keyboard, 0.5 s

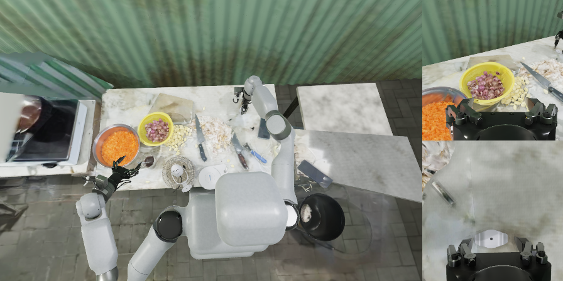R 193 1296 644, -7 100 0, 8 0 100, 71. L -404 1034 241, 28 57 77, 94 1 -35, 88. Camera 1308, -1 95 31, 100 1 0

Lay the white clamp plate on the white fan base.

R> r1 x29
